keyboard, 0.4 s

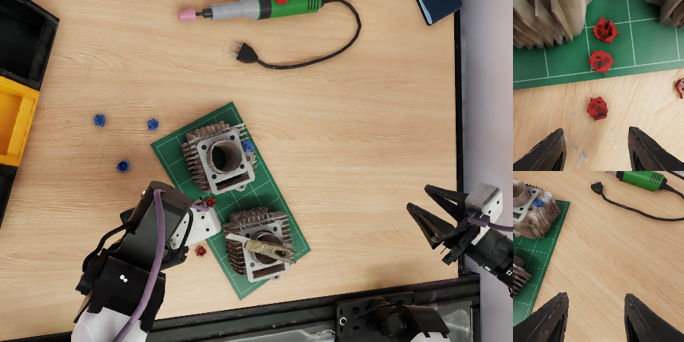R 459 497 -42, -49 64 59, 76 -1 64, 41. L 77 665 -80, 37 92 15, 38 0 -93, 43. Camera 714, 33 94 1, 94 -33 0

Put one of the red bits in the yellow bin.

L> d1 r1 x1
